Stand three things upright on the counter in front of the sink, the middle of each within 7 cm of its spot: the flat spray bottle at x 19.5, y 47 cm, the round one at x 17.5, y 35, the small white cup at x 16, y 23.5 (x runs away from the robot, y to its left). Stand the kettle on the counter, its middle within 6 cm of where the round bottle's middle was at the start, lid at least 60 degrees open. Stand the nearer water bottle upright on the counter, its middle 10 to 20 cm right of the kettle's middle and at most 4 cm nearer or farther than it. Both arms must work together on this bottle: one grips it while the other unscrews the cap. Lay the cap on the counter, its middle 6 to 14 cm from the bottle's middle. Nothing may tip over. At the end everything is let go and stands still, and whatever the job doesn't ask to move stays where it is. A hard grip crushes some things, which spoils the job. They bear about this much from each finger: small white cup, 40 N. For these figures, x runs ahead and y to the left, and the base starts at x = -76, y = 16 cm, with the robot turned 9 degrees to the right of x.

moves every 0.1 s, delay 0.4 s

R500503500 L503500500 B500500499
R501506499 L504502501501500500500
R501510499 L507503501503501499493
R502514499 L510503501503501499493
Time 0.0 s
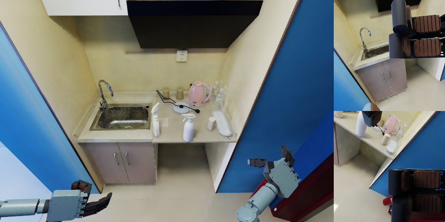C539 R609660353475571566404489475145e603628256 L410679324467547582594507534147e394634243 E500539

R501513498 L509503501502500500500
R501512498499501500492 L509503502503500500500
R501514499499500500492 L511504502503500499500
R501515499 L511504501503500499500
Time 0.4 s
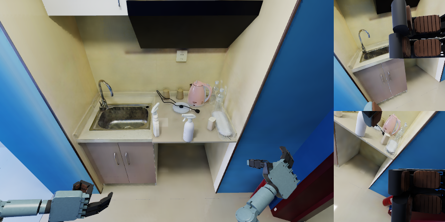C539 R610663353475570567404490475145e601628257 L413680325469544584595506532139e395634242 E500539

R502515498 L511504501503501499492
R501514498 L511504501502501499492
R501514499 L510503502503500500500
R501515499500501501493 L511503502503501500500
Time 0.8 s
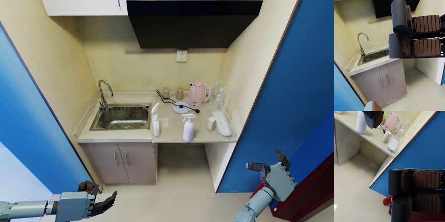C539 R610669353475571566404490474135e596628258 L418681326470540587595504531139e398634242 E500539

R500515498500501500493 L512504501503501499500
R499514498 L511504501503500499500
R499514498 L510504501502500499493
R501517499 L511504501503501499493
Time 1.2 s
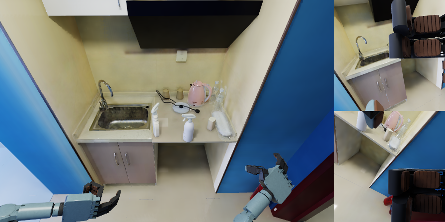C539 R610675354475570567404490474132e589626261 L423682327472536589596502529130e401635241 E500539

R501519499 L511507502503501500500
R501517498500501501493 L510506502503500500500
R501517498499501501493 L510505502504501499500
R501517498 L511506501503501499500
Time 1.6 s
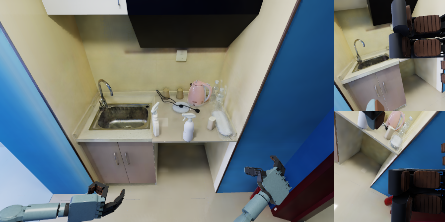C539 R609679354475571566404490474128e580624265 L428682328474531591596499527124e404636240 E500539

R501516499 L511505501503500499492
R500517499 L511505501503501499492
R500517498e506519498 L510506502503501500500
R501517498500500500493e506519497 L510506502503500500500
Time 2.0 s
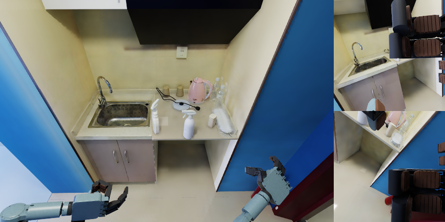C538 R606674356476571566404490475121e576620268 L431672332477527594597497524121e403632243 E500539

R503517498500500501493 L511505502503500499500
R501517498 L512505502503501499500
R501517498 L511505501503501499492
R501518498 L511506502503501499492
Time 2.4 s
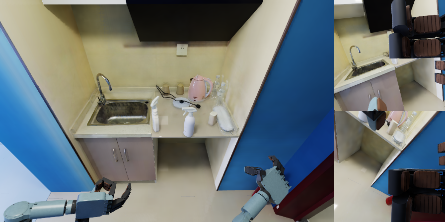C539 R609677355476571566404490476117e579623266 L438671332479523595597495522115e407634242 E500539

R501517498 L511506502503500499500
R501517498500501500493 L511505502503500500500
R500516499500501500493 L511505502503501500500
R500516500 L511505502503501499500
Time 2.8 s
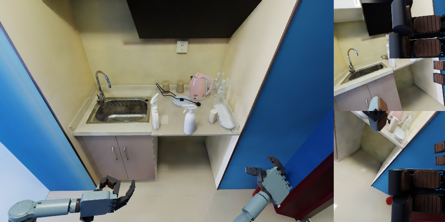C539 R609675354476571566404490475114e580621265 L444665331481519596598493520107e410632240 E500539

R500516499 L510506502503501499492
R500516499 L511506502503501499492
R501516499 L511505502503500499500
R501515500500500500493 L511505502503500499500
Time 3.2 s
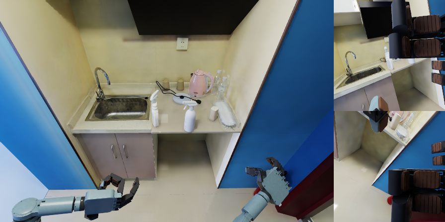C539 R607674354475571566404489475107e578620265 L447660332483515597598491518107e411631240 E500539

R500515500500500500493 L510506501503501499500
R500516499 L511505501503501500500
R500516499 L511506502503500500492
R500516500 L511505502503500499492
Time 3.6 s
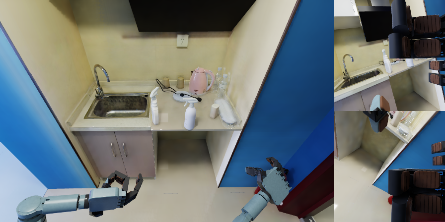C539 R608676354475571566404489475103e579622265 L453656334485510598598489516099e415632240 E500539

R501516500e505517499 L511505502503501499500
R501515499500500500493e505517498 L510506502503501499500
R501514499500500501493 L510505502503501499500
R500514499 L509504502
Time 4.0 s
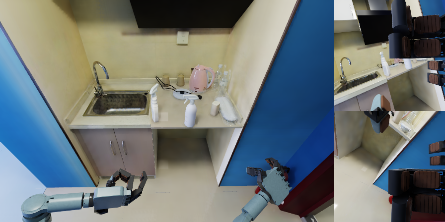C539 R605680355475571566404489475099e577625266 L456655334486505599598488515091e415635239 E500539

R500510500e500510501 L506503501501500499500
R500510500e502512499 L506504501502500499492
R501509500 L506504501502500500492
R500510500 L506504501
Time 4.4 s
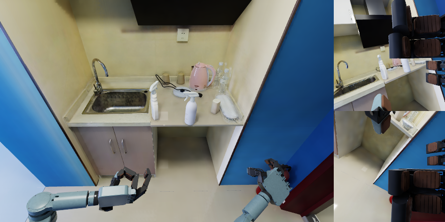C539 R607675355475571566404489475092e578620266 L462647335488501599598486512091e418630240 E500539

R500509499 L505504501501500499500
R500508499 L505503501502500499500
R501506500 L504502501
R500506500500501500493 L503503501
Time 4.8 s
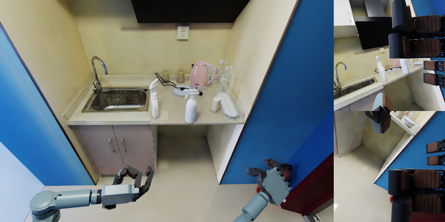C539 R610678352474571566404489474092e581623264 L468647332489497599598486511083e423632237 E500539

R500505500500501500493 L503502501501500500500
R500506500 L503503501
R501505500 L502503501
R500505500 L502503501501500499500
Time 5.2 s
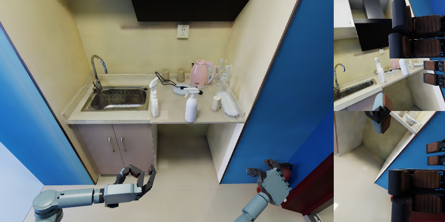C539 R609678355475571566404489475089e580622268 L469645336490496599598485509083e423631241 E500539

R500504499 L502502500
R500504499e505503503 L502502500
R501504500e506502505 L501502501
R501504500 L501502501501500500500
